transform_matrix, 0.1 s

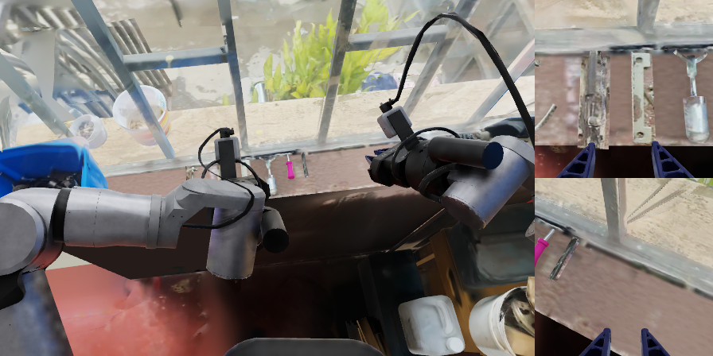R 499 -204 146, 56 36 -75, 53 -85 0, 21. L 448 74 116, 60 9 -79, 14 -99 0, 37. Camera 151 0 850, 39 2 -92, 0 -100 -2
right matrix: 0.632 0.532 0.564 0.499 0.395 -0.847 0.356 -0.204 0.667 -0.003 -0.745 0.146; gripper: 0.021
left matrix: 0.786 0.140 0.602 0.448 0.109 -0.990 0.088 0.074 0.609 -0.004 -0.793 0.116; gripper: 0.037

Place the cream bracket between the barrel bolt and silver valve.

right matrix: 0.632 0.532 0.564 0.499 0.395 -0.847 0.356 -0.204 0.666 -0.002 -0.746 0.146; gripper: 0.022
left matrix: 0.781 0.134 0.610 0.447 0.105 -0.991 0.083 0.074 0.616 -0.001 -0.788 0.123; gripper: 0.038
